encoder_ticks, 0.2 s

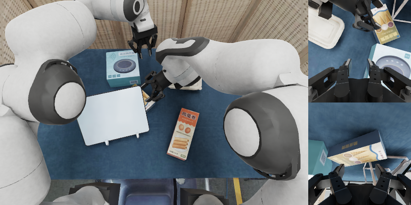R joints -2 30 20 -118 49 129 2, 491 44 79, -27 67 -69, -93 -36 1, 66. L joints 3 44 -23 -74 5 103 91, 657 56 163, -25 -12 -96, -44 90 0, 34. Camera 137 -19 826, 38 2 -92, 6 -100 0
2026,2387,2278,703,2608,3515,2073,66,2083,2546,1784,1206,2108,3217,3082,34

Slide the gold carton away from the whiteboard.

2028,2386,2277,702,2608,3516,2073,66,2083,2546,1784,1206,2108,3218,3082,34
